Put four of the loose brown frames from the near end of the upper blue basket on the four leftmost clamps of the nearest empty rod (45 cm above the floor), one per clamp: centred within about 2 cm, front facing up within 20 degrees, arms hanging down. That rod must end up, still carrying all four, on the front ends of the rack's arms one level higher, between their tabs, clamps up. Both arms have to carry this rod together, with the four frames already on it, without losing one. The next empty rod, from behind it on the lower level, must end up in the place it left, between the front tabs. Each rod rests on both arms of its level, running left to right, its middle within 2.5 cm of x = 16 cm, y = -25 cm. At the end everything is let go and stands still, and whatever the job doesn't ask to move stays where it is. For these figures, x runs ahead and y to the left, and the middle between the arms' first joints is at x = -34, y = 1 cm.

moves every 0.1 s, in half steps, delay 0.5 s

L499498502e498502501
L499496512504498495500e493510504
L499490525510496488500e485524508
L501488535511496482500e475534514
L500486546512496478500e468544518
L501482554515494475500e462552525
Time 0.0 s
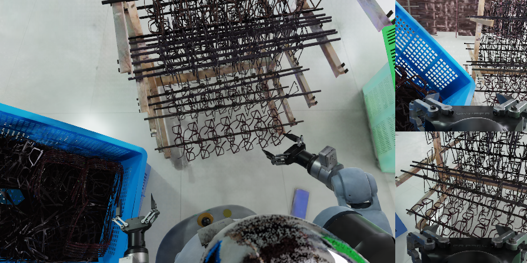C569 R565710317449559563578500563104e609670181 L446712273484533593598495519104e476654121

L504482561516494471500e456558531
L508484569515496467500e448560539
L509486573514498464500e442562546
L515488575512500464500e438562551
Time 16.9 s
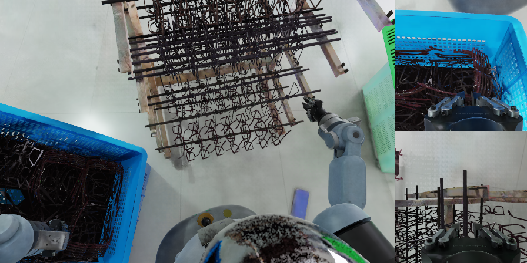C569 R609727372491557582516582445025e604696224 L396710233491600500495499400014e398579165

hold
hold
hold
L500510500502502501500
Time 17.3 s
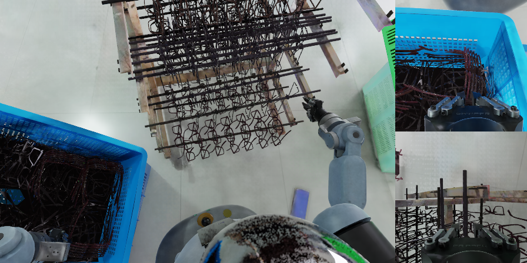C569 R609727372491557582516582445025e604696224 L396713230491600499495499400014e399577165

L500518500
L501520496502502499500
L499520498
L499518498501502498500
L501516504
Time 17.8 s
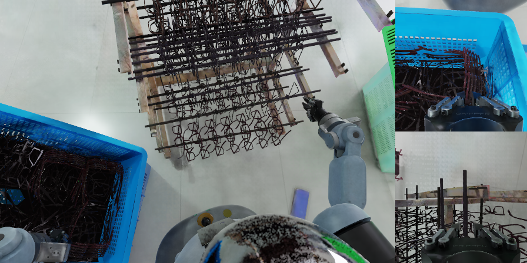C569 R609727372491557582516582445025e604696224 L396714230491600500495500400014e399578165

L500512506
L499510510
L497508510
L497508510
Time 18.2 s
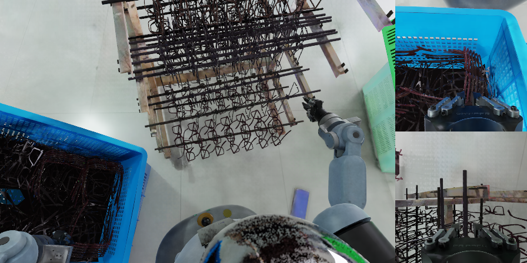C569 R609727372491557582516582445025e604696224 L396718230492600501493501400014e398579165

L498510508
L498510506
L498506501
hold
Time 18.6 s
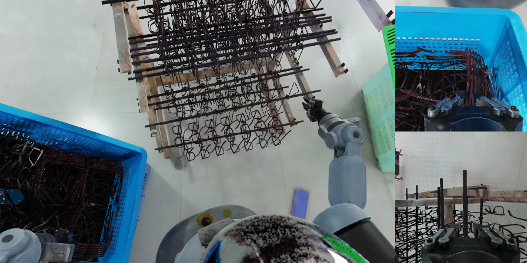C569 R609727372491557582516582445025e604696224 L396720231492600502493501400014e396582166

hold
hold
hold
L500500500502500501487
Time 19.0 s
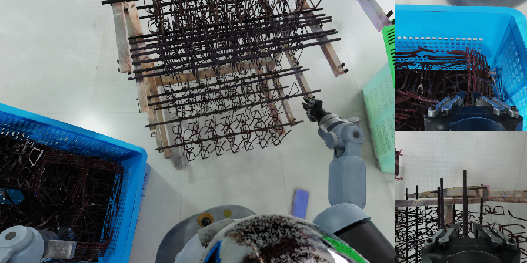C569 R609727372491557582516582445025e604696224 L396722232492600502493501400014e395584167

L500500500502500501487
L501498498499500502494
hold
hold
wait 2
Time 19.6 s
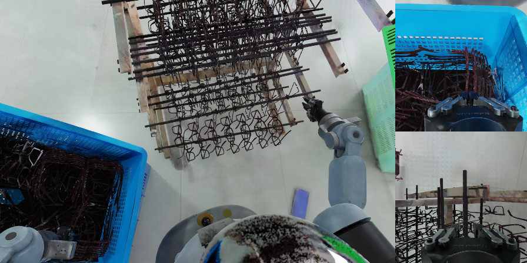C569 R609727372491557582516582445025e604696224 L396722232492600502493501400004e395584167

hold
L499488502
L499476504
L500466515
L502462523
L504458545
L504458559
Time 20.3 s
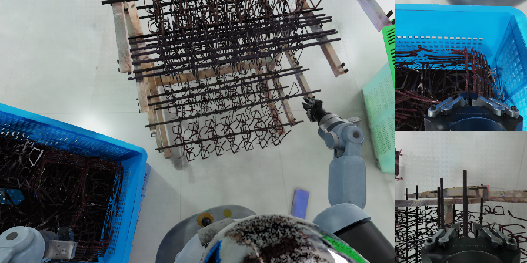C569 R609727372491557582516582445025e604696224 L396721232491600502493501400004e395584166

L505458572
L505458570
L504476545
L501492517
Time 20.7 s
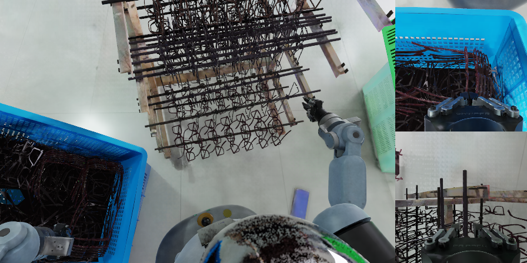C569 R609727372491557582516582445025e604696224 L397714236491600501493500400004e395585166

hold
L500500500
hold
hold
